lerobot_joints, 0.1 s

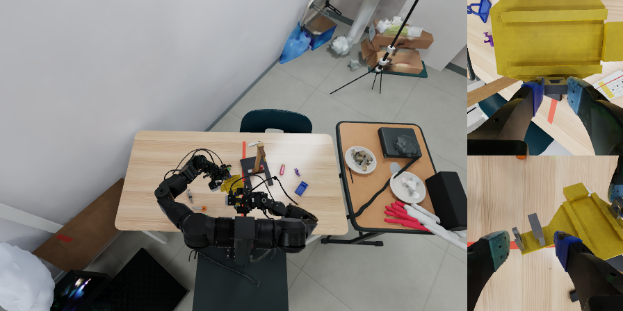R joints 26 28 -59 126 28 25 -75, 190 37 198, 23 51 -83, 96 3 29, 40. L joints -61 -45 77 74 59 -18 -58, 316 78 167, 0 -62 -78, -12 78 -62, 20. Camera -160 24 1328, 46 2 -89, 4 -100 0
{"right_j1.pos": 26.0, "right_j2.pos": 27.9, "right_j3.pos": -58.8, "right_j4.pos": 126.1, "right_j5.pos": 28.0, "right_j6.pos": 24.6, "right_j7.pos": -74.9, "right_grip.pos": 42, "left_j1.pos": -60.8, "left_j2.pos": -45.0, "left_j3.pos": 77.4, "left_j4.pos": 74.4, "left_j5.pos": 59.3, "left_j6.pos": -18.4, "left_j7.pos": -57.8, "left_grip.pos": 22}

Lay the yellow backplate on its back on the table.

{"right_j1.pos": 28.6, "right_j2.pos": 29.2, "right_j3.pos": -61.4, "right_j4.pos": 126.1, "right_j5.pos": 28.4, "right_j6.pos": 22.6, "right_j7.pos": -73.5, "right_grip.pos": 43, "left_j1.pos": -60.8, "left_j2.pos": -40.1, "left_j3.pos": 72.1, "left_j4.pos": 71.6, "left_j5.pos": 68.6, "left_j6.pos": -14.0, "left_j7.pos": -65.9, "left_grip.pos": 0}
